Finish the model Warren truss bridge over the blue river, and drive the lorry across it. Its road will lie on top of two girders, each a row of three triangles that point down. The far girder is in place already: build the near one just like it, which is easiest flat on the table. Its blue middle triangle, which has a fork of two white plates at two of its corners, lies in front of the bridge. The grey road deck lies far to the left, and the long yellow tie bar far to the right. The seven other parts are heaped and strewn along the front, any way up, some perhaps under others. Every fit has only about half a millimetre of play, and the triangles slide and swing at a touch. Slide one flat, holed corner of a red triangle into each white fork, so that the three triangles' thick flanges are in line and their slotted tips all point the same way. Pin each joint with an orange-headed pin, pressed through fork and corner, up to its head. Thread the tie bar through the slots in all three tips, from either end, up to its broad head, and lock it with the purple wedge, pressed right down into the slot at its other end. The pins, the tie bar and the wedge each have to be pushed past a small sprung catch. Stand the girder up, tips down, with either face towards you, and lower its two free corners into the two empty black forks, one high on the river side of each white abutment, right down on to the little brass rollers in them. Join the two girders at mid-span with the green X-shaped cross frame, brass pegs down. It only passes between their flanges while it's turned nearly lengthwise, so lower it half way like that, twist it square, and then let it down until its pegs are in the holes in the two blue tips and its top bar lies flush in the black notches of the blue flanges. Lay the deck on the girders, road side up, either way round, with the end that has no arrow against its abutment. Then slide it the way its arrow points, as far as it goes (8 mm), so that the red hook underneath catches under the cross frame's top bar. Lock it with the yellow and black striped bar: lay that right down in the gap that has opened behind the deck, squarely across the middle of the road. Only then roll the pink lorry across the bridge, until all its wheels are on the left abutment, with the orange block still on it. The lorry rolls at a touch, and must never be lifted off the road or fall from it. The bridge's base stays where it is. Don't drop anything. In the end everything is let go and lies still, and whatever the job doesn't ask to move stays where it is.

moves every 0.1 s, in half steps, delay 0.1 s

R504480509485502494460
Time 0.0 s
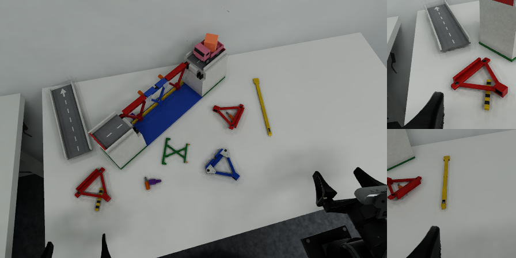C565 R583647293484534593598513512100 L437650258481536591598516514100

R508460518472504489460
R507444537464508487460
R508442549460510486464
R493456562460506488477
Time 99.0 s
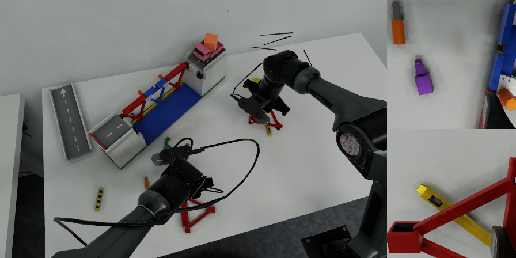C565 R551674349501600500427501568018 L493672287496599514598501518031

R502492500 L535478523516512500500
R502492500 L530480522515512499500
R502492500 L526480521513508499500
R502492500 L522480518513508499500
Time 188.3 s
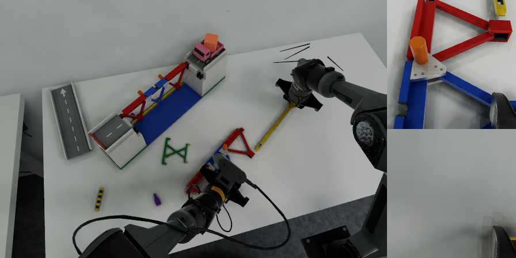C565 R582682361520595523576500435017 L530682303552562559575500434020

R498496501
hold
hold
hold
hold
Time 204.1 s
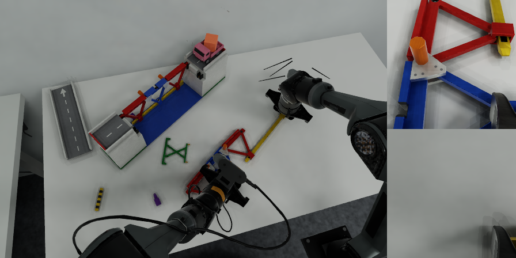C565 R573683352521595523576499435017 L530682303552562559575500434020

R488498489
R486498488
R486496488
R486496488
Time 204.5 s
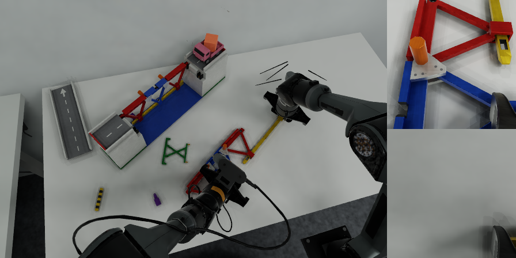C565 R572683350522595523575498434017 L530682303552562559575500434020

R486496488
R489496487
R489496487
R489496487
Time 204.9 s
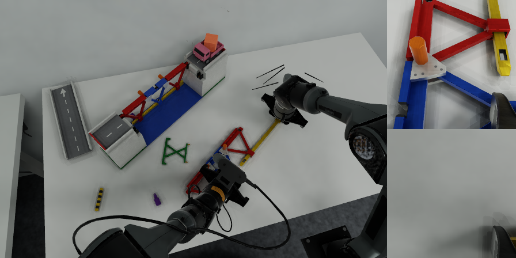C565 R570683348521595523575499434017 L530682304552562559575500434020

R491496487
R491496487
R491496487
R494496492
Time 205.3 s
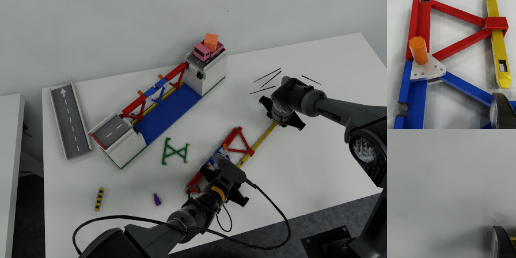C565 R568683346521595523574499433017 L530682304552562559575500434020

R499496496
R500496498
R502496499
R502496499
R502496499
R502496500
R502496500
R502496500
R502496500
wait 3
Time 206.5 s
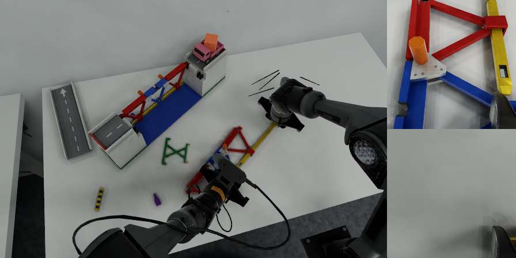C565 R567683346521595523575500433017 L530682304552562559575500434020

hold
R500498498
R501498496500498502490
R499498494
R498500491
R495500488
R493500488
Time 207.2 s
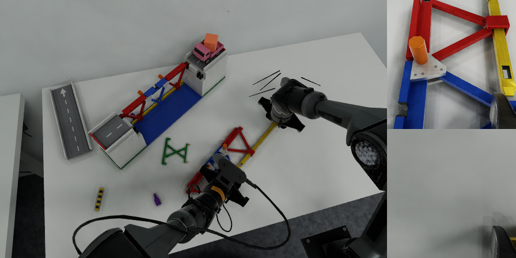C565 R567683345520595524575500434017 L530682304552562559575500434020

R489500487
R489498487
R487498486
R483500484
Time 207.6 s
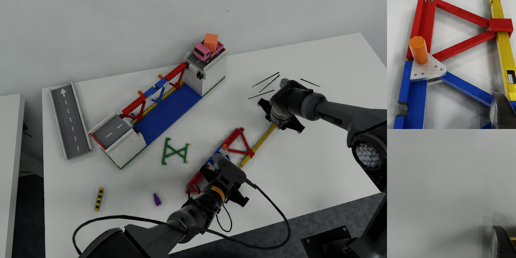C565 R566682344521595524575500434017 L530682304552562559575500434020

R479500478
R474502473
R471504468
R473504469
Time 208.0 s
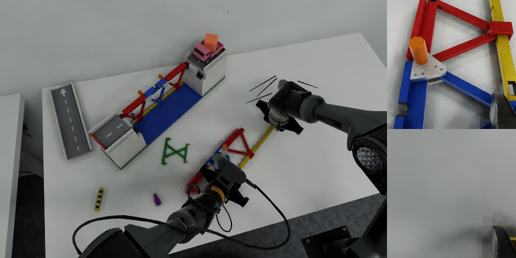C565 R564682342521595525576501435017 L529682303552562559575500434020

R479504470
R480502472
R482502473
R482502473
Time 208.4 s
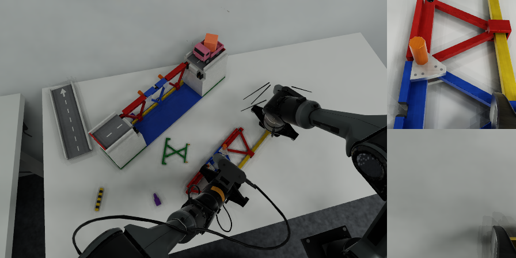C565 R561682338520595524576501435017 L529682303552562559575500434020

R482502473
R482502473
R488502481
R490502483
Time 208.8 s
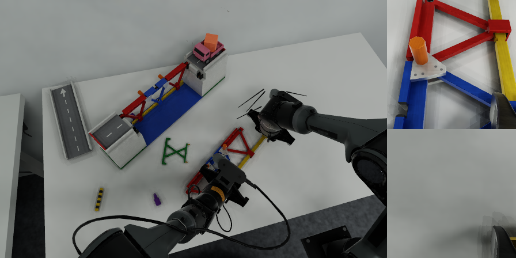C565 R557682335519595524576501435017 L529682303552562559575500434020

R492502484
R490502481
R490502481
R490502481
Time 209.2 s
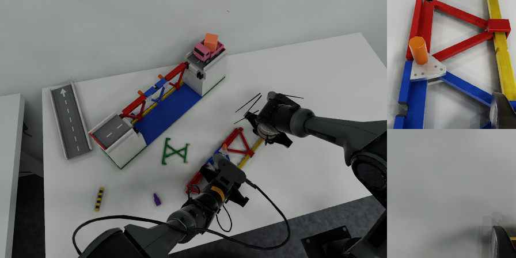C565 R555682333519595524576501435017 L529682304552562559575500434020

R492500482
R496500484
R499502489
R502502492
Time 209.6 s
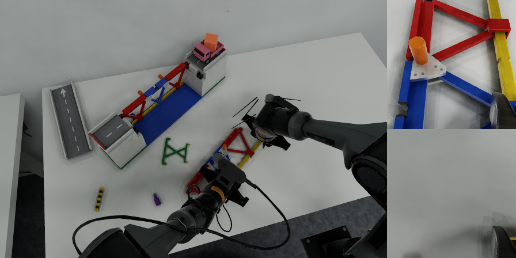C565 R554682331519595525576501435017 L529682304552562559575500434020

R502502492
R502502492
R501502494
R503500495
